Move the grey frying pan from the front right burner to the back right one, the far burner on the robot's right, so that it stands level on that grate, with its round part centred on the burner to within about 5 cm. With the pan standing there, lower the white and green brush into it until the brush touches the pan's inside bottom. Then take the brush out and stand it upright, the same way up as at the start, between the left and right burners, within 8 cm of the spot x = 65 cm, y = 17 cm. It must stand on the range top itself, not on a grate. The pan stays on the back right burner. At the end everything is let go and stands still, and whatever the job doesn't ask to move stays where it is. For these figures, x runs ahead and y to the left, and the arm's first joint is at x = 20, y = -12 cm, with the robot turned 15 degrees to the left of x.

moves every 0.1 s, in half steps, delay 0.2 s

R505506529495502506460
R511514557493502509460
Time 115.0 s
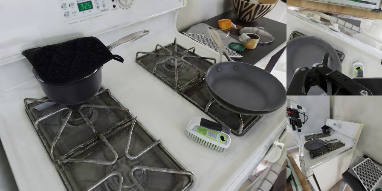C544 R576556313519598495458504410088e677468283

R514520584489502513460
R515516576493502511468
R517516580493502513478
R516518584493502515488
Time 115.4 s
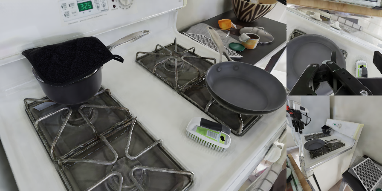C544 R577557319516598490456498410061e677467283

R519520594492502517500
R517516576495500514500
R517518578493500511500
R515520582493500511500
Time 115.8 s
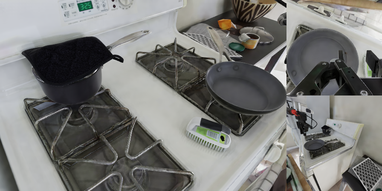C544 R579559330508598484454490412044e676467284

R517524596493500513500
R515520578493500511500
R517518582493500511500
R514516588493500511500
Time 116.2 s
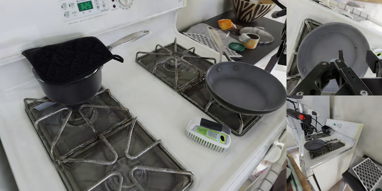C544 R581562341501598480454482413044e674466286

R517516600493502513500
R514512584495502510500
R514516586493502509500
R512518589491500511500
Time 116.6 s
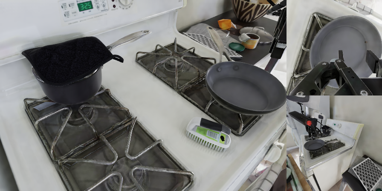C544 R583565351494597475454475415044e671464289

R512520591491500513500
R509518581491502511500
R504524567491502509500
R499526552493502507500
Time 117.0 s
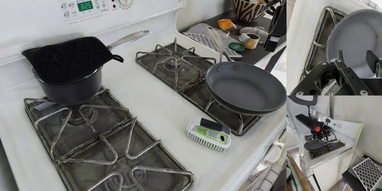C544 R586568362488595471455469417044e666461295

R496528544495500508500
R495526536497500506500
R493522531497500506500
R493516528497500506500
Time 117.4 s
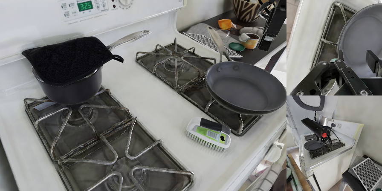C544 R587572369485593468455464418044e660459301

R494514526497500506500
R494512526
R492512523
R492510521
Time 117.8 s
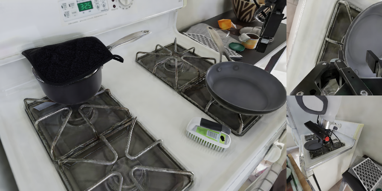C544 R587575371484593466455462419044e657458304

R490506517
R491502515
R491500513
R493498511
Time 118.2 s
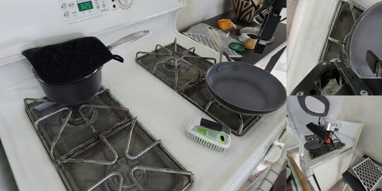C544 R587577372484592466455462419044e655458306

R493498511
R493498509
R493498509
R495498506
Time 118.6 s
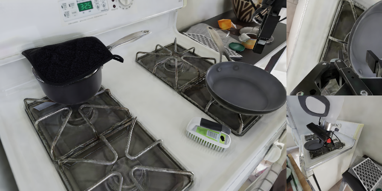C544 R587577373483592466455462419044e654458306

hold
hold
hold
hold
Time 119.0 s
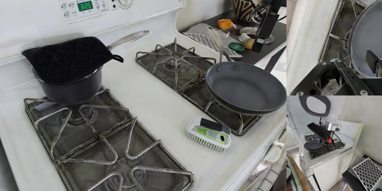C544 R586576374482592466456462419044e654458307

hold
R497522492
R493540485
R492554479
R496546480
R498542480
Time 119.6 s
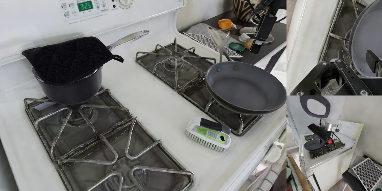C544 R585579374482592466456462419044e653458308

R497534484
R497530484
R497528484
R499526484
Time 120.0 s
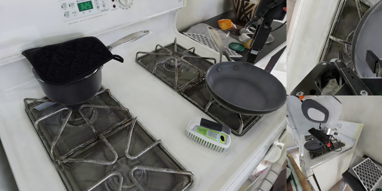C544 R584585372482592466456462419044e650458310

R499524486
R499522486
R499522486
R501518488
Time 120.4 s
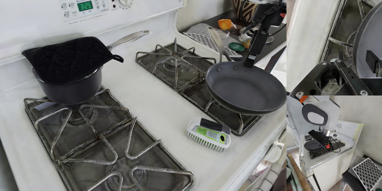C544 R583588371482592466456462419044e648457311

R501512488
R503508490
R503504492
R503504492
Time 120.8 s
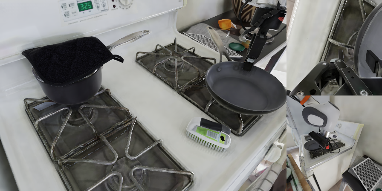C544 R583590370483592466456462419044e647457311

R503504492
R503502492
R501500494
R500498496
R498496498
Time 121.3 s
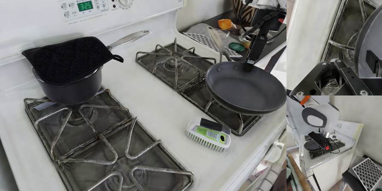C544 R583591369483592466456462419044e647457312

R498496498
R498496498
R500496498
hold
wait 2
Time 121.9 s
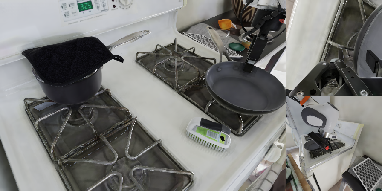C544 R583590369482592466456462419044e647457311

hold
hold
hold
R502502502500500500460
R502502502500500500460
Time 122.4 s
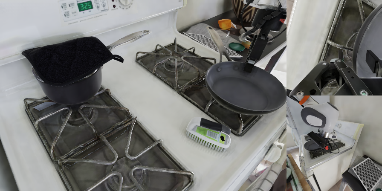C544 R583590369482592466456461419044e648457311

R502502502500500500460
R500502500500500500469
R500500500500500500478
R500500500500500500488
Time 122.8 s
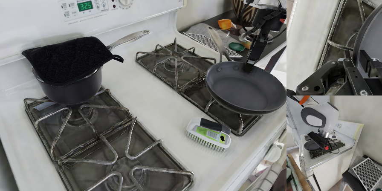C544 R583590369482592466456461419017e648457311

R486476519500506500493
R472450540500514500493
R459448556500528500493
R450452568498542502493
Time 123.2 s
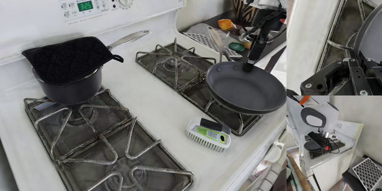C544 R583590369482592466455462419008e648457311

R445464571496550502493
R445478573496554500493
R445486575496554498493
R443488577496556498493
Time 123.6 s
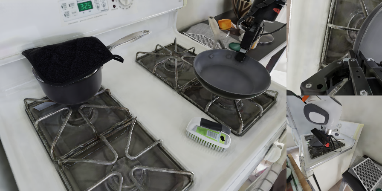C544 R578585377474592471442461429008e646457312

R439488577496556498493
R435486576498554500493
R433486574498554500493
R431488574498554500493
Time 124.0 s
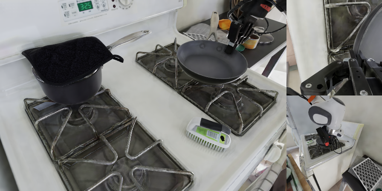C544 R572586387468592479424461447008e641458315

R445488553498540500493
R447494547498528500493
R450500544498518502493
R450502544498514502493
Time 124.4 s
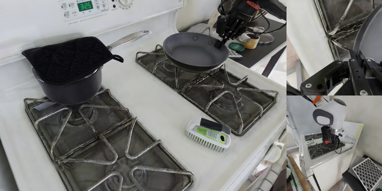C544 R566586396464593487414462466008e635458318

R452502542498512502493
R454500538500510502493
R457498532500508502493
R459494526500506502493
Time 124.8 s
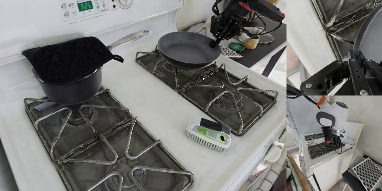C544 R563588400464592489412462473008e630460321

R464496519
R468498515
R473504512
R475504510
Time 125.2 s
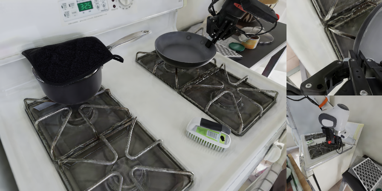C544 R562590403464593489411462475008e627461323

R475502510
R477502508
R477502508
R477502508
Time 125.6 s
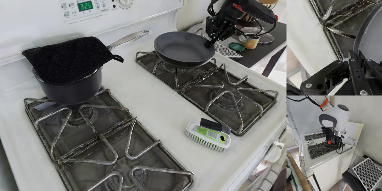C544 R561590403463592489411461476008e626461323

R477502508
R479502506
R486502505
R494502503
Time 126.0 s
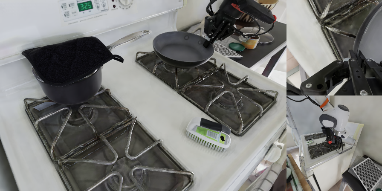C544 R559590404463592490411461476008e625461323

hold
R504502498
R504500496
R504500496
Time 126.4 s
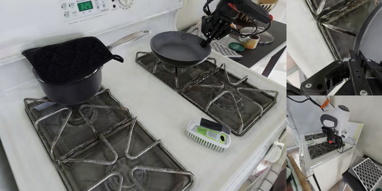C544 R558590404462592490411461475008e623462324

R504500496
R504500496
R504500496
R504500496
R504500496
R504500496498500500537
R504500496498500500537
R504498496498500500535
R504498496498500500525
R522454500498500500516
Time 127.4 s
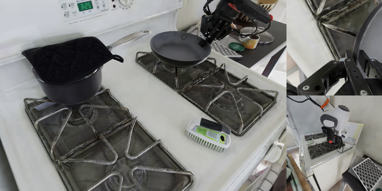C544 R558590404462592490411461475023e624461324

R540410506500500500508
R534392475502490496500
R523386442507480495500
R502418410509474493500
